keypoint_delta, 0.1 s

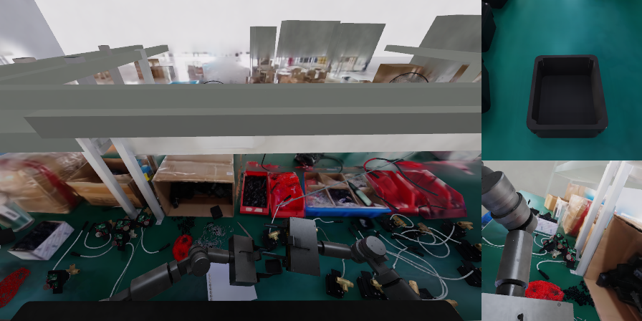R 85 517 250, -99 -9 12, 14 -32 94, 74. L 97 713 254, 86 50 8, 8 2 -100, 81. Base. Camera 787, 0 62 78, 100 0 0

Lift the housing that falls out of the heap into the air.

R500500500499502496501498504 L496491499500499495499499504 B500500500
